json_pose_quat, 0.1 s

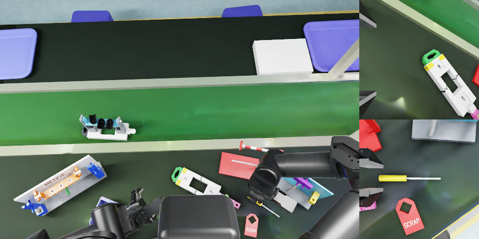R 228 -267 71, -6 -9 -99, -83 56 0, 36. L 202 170 101, 49 -18 -85, -79 -50 -34, 98. Camera 76 23 1252, 38 2 -92, 1 -100 -2
{"right": {"position": [0.228, -0.267, 0.071], "rotation": [0.049, 0.467, -0.882, 0.024], "gripper": 0.036}, "left": {"position": [0.202, 0.170, 0.101], "rotation": [0.049, -0.825, 0.497, -0.265], "gripper": 0.098}}

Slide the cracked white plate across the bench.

{"left": {"position": [0.214, 0.157, 0.099], "rotation": [0.047, -0.809, 0.529, -0.253]}}
